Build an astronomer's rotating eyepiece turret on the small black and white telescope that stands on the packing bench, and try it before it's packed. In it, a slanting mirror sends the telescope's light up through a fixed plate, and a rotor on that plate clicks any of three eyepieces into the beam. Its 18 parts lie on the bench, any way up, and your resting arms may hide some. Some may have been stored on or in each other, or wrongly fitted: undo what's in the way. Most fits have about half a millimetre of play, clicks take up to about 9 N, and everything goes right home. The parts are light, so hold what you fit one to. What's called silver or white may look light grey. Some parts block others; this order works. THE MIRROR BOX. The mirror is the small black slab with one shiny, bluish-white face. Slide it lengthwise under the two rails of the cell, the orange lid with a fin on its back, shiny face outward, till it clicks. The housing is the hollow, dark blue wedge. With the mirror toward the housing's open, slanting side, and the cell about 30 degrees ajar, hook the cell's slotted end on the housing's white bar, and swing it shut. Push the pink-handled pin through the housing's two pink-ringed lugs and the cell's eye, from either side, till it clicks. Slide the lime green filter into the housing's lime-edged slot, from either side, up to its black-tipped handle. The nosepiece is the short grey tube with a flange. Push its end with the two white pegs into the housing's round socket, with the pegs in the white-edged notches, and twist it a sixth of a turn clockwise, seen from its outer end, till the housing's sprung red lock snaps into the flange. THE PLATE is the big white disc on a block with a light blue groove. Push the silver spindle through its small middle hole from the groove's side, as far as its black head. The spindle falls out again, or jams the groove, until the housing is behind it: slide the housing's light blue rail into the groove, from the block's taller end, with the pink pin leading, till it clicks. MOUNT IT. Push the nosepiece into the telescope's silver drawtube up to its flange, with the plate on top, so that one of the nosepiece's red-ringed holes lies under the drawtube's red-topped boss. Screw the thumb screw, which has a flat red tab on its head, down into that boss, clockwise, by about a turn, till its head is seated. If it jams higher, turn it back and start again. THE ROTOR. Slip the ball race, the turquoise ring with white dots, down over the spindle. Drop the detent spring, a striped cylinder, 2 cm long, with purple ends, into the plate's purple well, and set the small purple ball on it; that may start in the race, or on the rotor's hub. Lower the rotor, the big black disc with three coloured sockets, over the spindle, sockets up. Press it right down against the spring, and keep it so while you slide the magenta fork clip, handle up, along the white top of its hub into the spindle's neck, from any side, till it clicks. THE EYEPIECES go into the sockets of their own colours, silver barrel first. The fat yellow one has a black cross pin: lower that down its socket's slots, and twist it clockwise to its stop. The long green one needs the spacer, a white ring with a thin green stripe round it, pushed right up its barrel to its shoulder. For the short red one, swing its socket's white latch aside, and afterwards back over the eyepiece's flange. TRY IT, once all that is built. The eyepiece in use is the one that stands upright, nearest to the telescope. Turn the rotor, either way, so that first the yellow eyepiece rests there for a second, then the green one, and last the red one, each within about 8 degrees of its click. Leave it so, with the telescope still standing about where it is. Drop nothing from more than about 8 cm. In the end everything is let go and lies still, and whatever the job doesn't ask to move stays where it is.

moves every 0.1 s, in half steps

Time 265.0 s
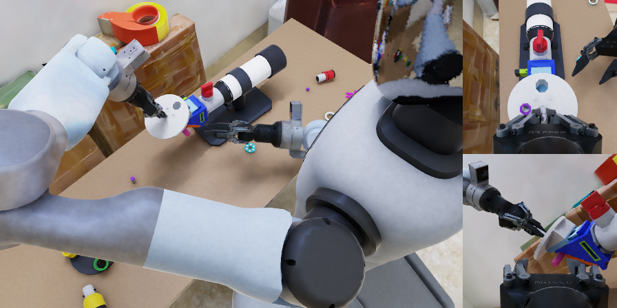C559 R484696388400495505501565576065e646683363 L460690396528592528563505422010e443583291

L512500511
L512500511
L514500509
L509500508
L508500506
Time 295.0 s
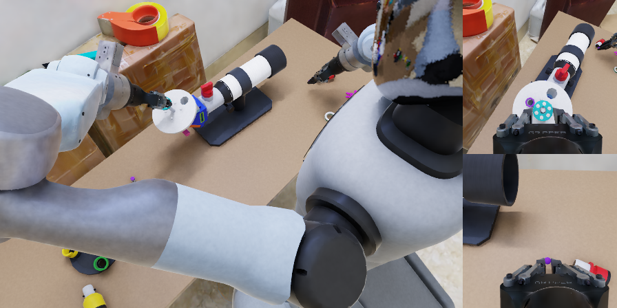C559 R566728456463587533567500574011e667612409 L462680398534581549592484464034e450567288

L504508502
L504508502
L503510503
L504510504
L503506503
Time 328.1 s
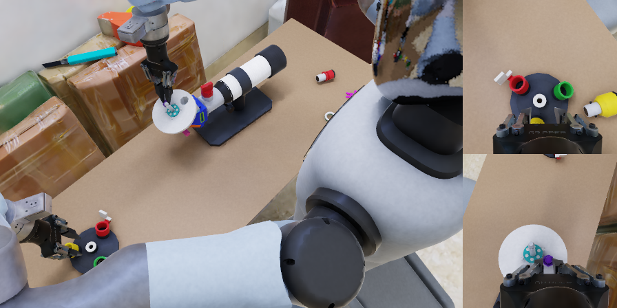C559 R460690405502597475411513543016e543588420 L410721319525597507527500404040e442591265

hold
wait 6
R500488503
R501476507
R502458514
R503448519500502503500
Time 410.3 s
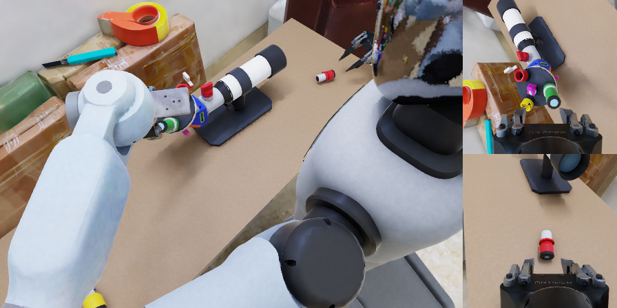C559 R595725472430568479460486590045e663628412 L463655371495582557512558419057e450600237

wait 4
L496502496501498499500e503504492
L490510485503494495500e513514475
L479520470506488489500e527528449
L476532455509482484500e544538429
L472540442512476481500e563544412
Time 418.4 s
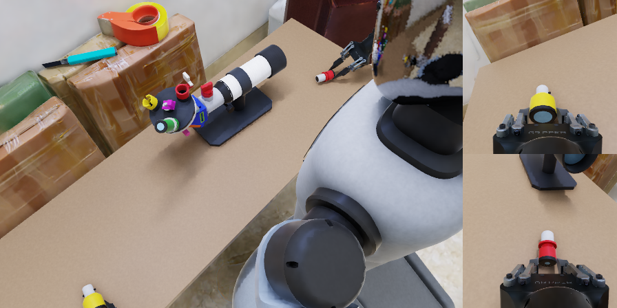C559 R587734470430568478458486590030e661637410 L421731287441553561581530551045e523636197

R500472500 L500474500
R497454500 L497452505
R493446495503496500490 L496440511500504500490
R495418494 L498412510
R498394494 L498390507
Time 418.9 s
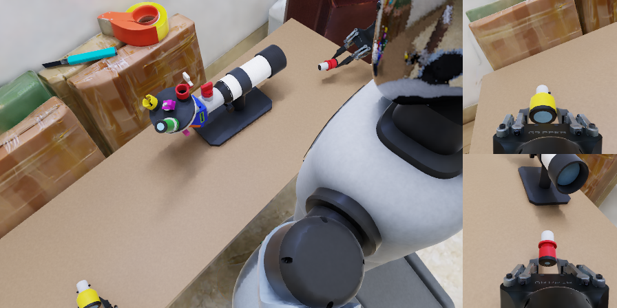C559 R587721470429568479459485590030e664624412 L421721287443555561582530549045e524629195

R499426493e521470481 L498424504
R501460489 L500470503
R499474496 L500496500
R499480499 L499494501
R497482500 L499494501
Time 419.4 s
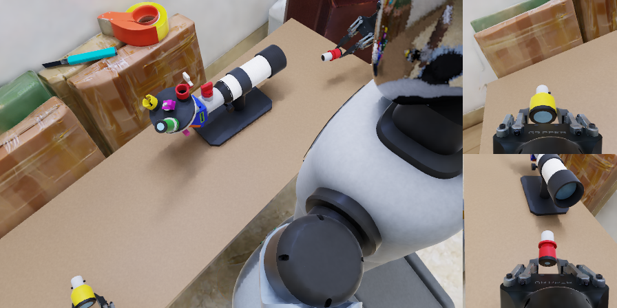C559 R587709469431569478457485589030e667621408 L421712288443554561582530549045e527625194

R497484500 L499494501
R499486499
R499488499
R499488499
R499490499e501488501
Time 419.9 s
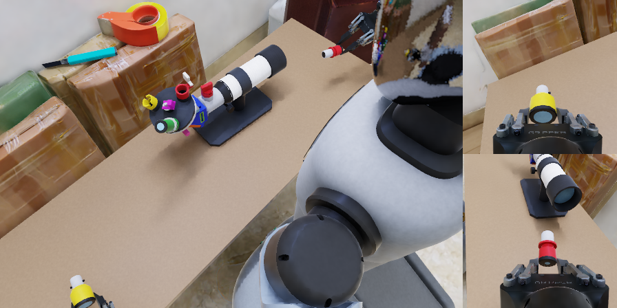C559 R586706469431569478457485589030e668622407 L421711288443554562582530549045e527625194

R499490499e501486501
R501490499
R499488499
R499490499
R499492499
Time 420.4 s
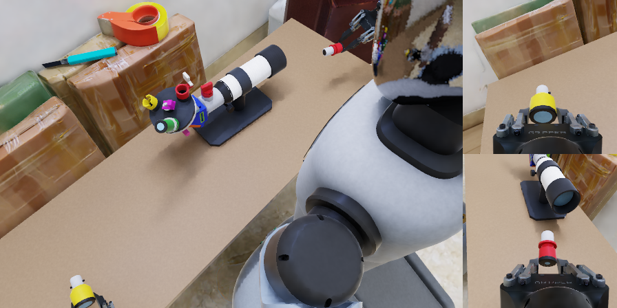C559 R586703469431569478457485589030e669621406 L421711288443554562582530549045e527625194

R500490500
R500490500
R499490499e501486501
R499492499e500484503
R499496499
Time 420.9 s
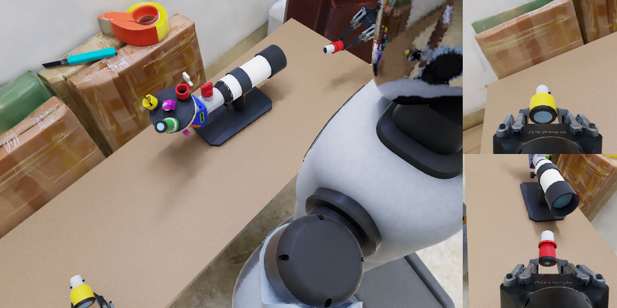C559 R587701469431569478457485589030e669620406 L421711288443554562582530549045e527625194

hold
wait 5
L500502503e496500501
L496504511499506499490e483500499
L496506525497514497490e462498499
L486506536494520500490e442496501
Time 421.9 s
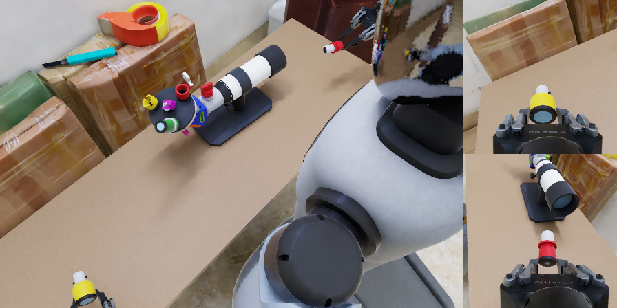C559 R586701469431569478457485589030e669619406 L421712291448556564585530544045e522625194

L482506546492524499490e425494505
L480506555490528498490e409490509
L478506562490532498490e396486518
L475504568487536498490e384482526
L474500574483540499490e377478537
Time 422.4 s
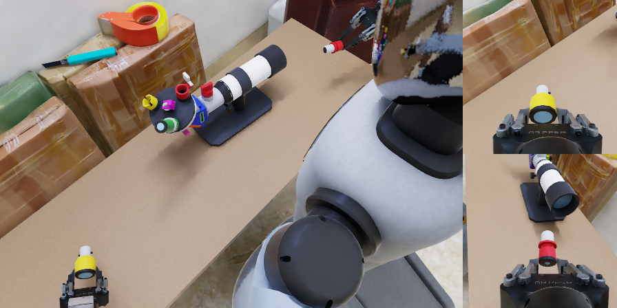C559 R586701469431569478457485589030e669619406 L418714304466562571594529519045e501622197

L470492580482542500490e371470550
L469486586480544502490e369464563
L469480589479544503490e369456579
L469472592477544504490e375450592
L471466597476544506490e383444606
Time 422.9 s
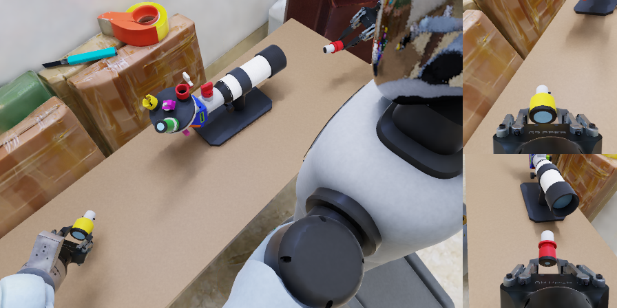C559 R586701469431569478457485589030e669619406 L413709329497576565591528471045e466610217

L478460602476544506490e392440620
L481450602474542507490e406432629
L482440604472540511490e422428638
L492436606474540513490e440426644
L502428611474538513490e456426649
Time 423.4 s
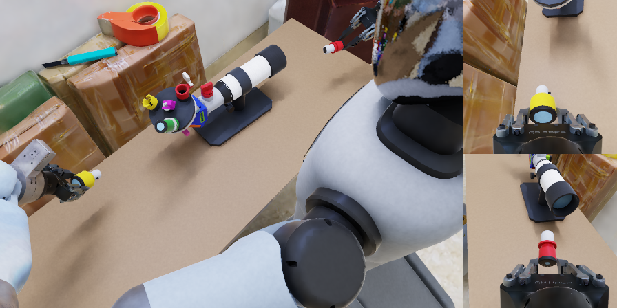C559 R586701469431569478457485589030e669619406 L413697354513590542571521433045e446594250

L510426608475536514490e474428649
L519422609476534516490e490432645
L526424602476530516490e504436641
L534426598478528514490e517440634
L540430590481526514490e528446625
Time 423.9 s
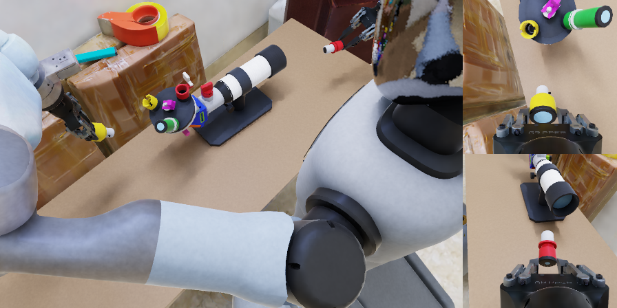C559 R586701469431569478457485589030e669619406 L421680379512598518547510412045e445578285

L543434582482522516490e534452611
L545442572484520515490e538458600
L546448564487518512490e540466587
L541456552488514511490e537472572
L531464542491510508490e532480557
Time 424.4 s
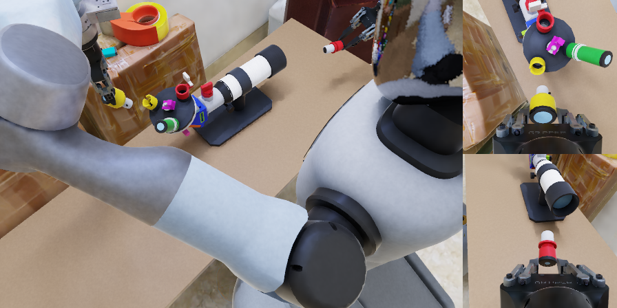C559 R586701469431569478457485589030e669619406 L434668394504600503532501405045e453569307

L525474531494508505490e526486541
L512484519497504505490e516490524
L502490509e508494509
L497494503
L496496501
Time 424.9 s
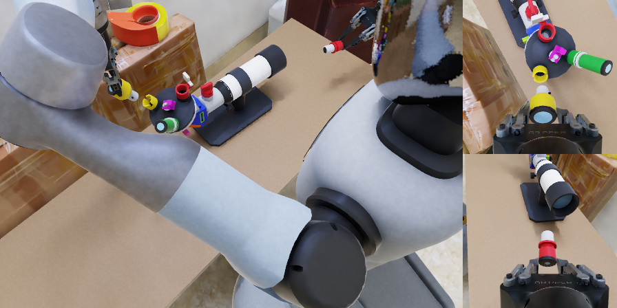C559 R586701469431569478457485589030e669619406 L436665397502600500529500404045e456567312

L497496503
L497496503
L497496503
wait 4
R489498499503496500490e498498504
R459490499513486499490e491494514
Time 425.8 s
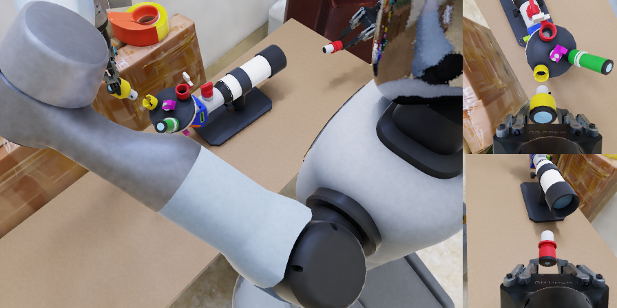C559 R585701469431569478455483588030e668618407 L436665397501600500529500404045e456567312

R416476499527472497490e481486527
R376456493541456498490e472476538
R350436481554444500490e465466545
R335418465562436504490e462454544
R332402443566430505490e459442541
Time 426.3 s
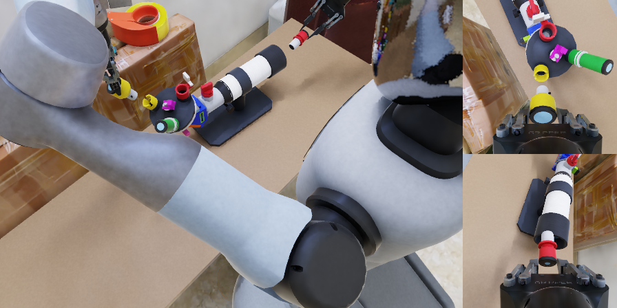C559 R552687467441579485425453546030e661610416 L436665397501600500529500404045e456567312

R342396418570426507490e461436534
R360396397569424508490e466426525
R384398381569420508490e471418515
R407408368563424508490e476420506
R445442375551436503490e485430495
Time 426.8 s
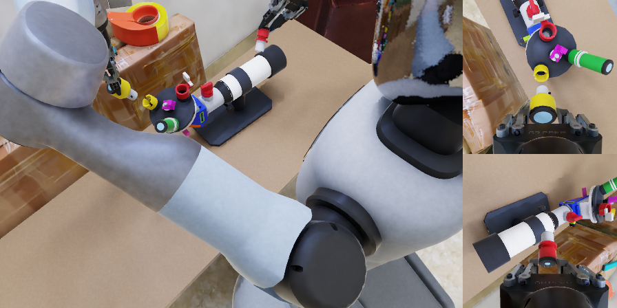C559 R522664442442581495426445462030e653593421 L436665397501600500529500404045e456567312

R469458386541444501490e489440491
R487474413530458500490e494456490
R496488447516476500490e498474491
R500498479506490500490e499490496
hold
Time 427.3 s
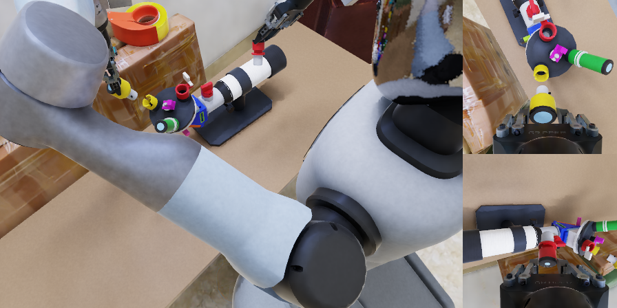C559 R519659427443582495440454435030e651584420 L436665397501600500529500404045e456567312

hold
hold
hold
R498498504504500499490e497494500
R490496509513496502490e493486501
R475492511524488506490e484476503
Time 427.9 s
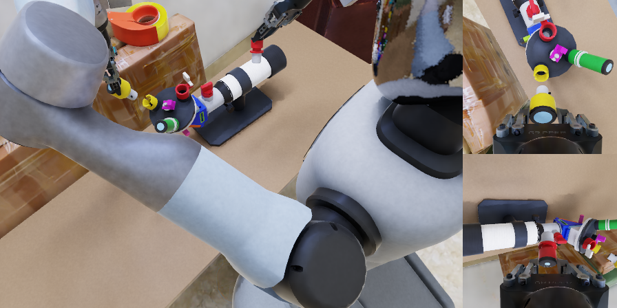C559 R517658429442581500442458430030e650582420 L436665397501600500529500404045e456567312

R465490509532482506490e477468504
R453484501539474508490e468462507
R443478487543466510490e461458508
R437476468543460510490e458458507
R435478445542454511490e456460507
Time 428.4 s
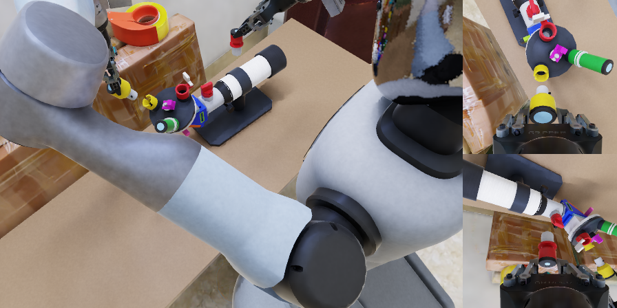C559 R503652427433573511468485406030e642572421 L436665397501600500529500404045e456567312

R440482430536450511490e454464506
R451490421531452508490e457468506
R462496424527458506490e461474505
R474500432520464504490e469482504
R487502455510478502490e481490503
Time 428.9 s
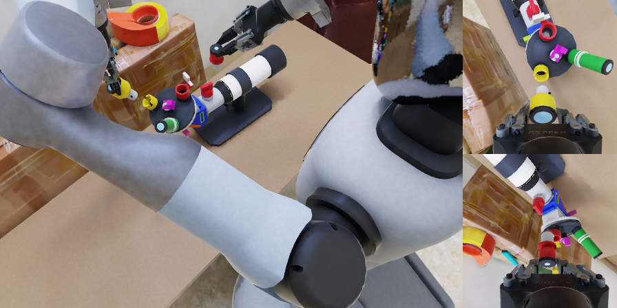C559 R494650411426567503504508400030e633565422 L436665397501600500529500404045e456567312

R494502481503492500490e491496502
R498502494
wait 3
L504504502
L507508502
L508510503
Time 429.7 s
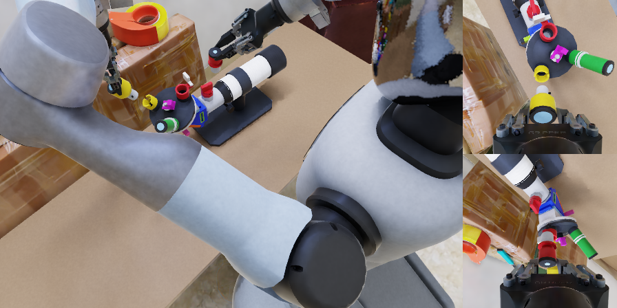C559 R493650408426567501507509401030e632565422 L436665398501600501529500404045e456567312

L508512503
L508512503
L508512501e509494510
L508512501e509492510
L506508500499502501490
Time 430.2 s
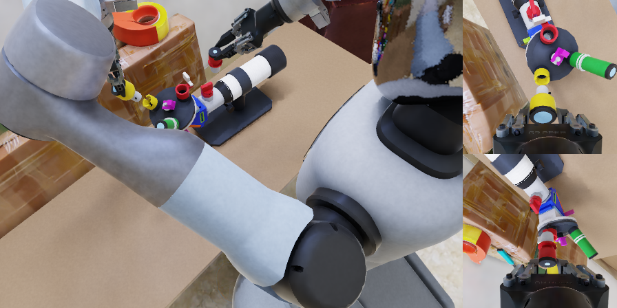C559 R493650408426567501507509401030e632565422 L438668398501600500529500404045e458566314

L507508502
L508508503
L508510503
L510510502
L508510501
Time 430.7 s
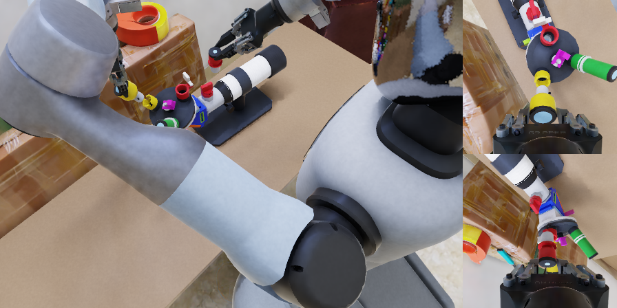C559 R493650408426567501507509401030e632565422 L439669399501600500529500404045e458566314

L506508500
L504506502
L506504500
L503504500
L503504500
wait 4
L504502502
L507504502497500500490
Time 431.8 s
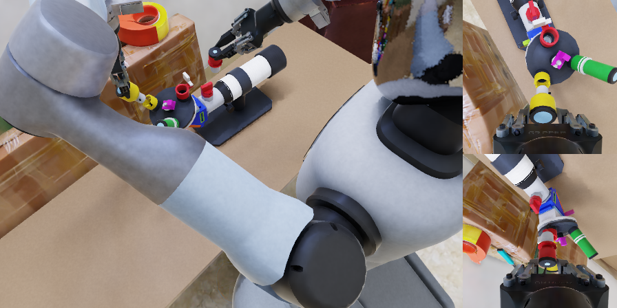C559 R493650408426567501507509401030e632565422 L440670399501600500529500404045e458567315

L508506503
L508506503
L504504502
L504502502
hold
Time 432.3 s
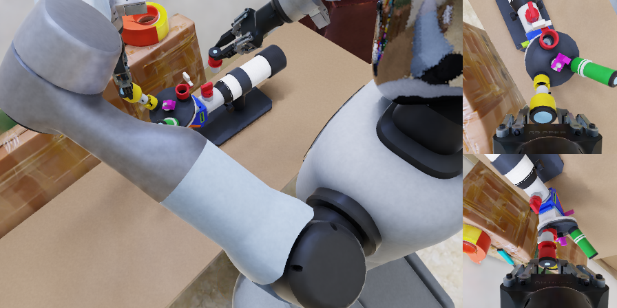C559 R493650408426567501507509401030e632565422 L441671399501600499529499404045e458567316

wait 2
L503502503499498499490
L503502503
L500502503
L500502500
L503504500
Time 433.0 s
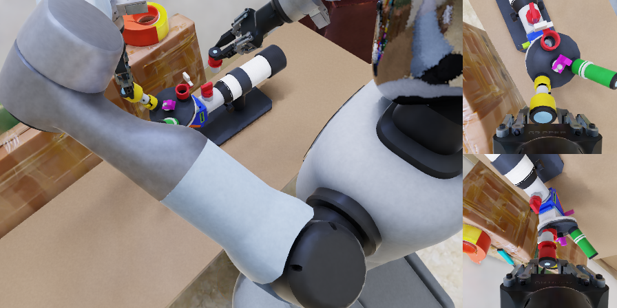C559 R493650408426567501507509401030e632565422 L442672400502600498529498404045e458568317

L503504500
L504506502
L504508502
L507508502
L507508502
